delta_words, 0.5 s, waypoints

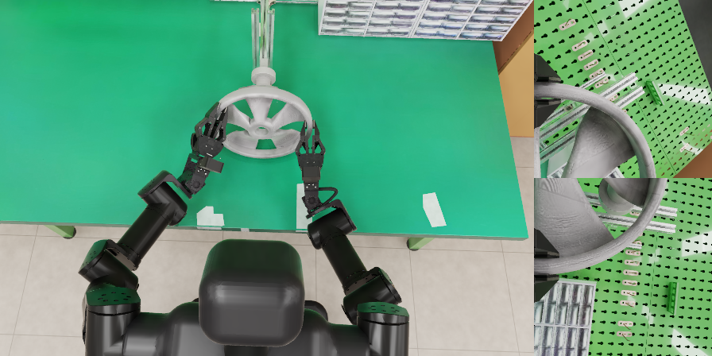R 136 1157 622, -2 -25 97, 99 -11 0, 17. L -116 1096 642, 37 -34 86, 83 54 -14, 17. Camera 1324, 1 93 37, 100 -1 0

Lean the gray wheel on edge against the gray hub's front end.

R right 1 down 6 away 7 tipaway 0 close 17 L down 4 away 7 tipaway 0 close 17
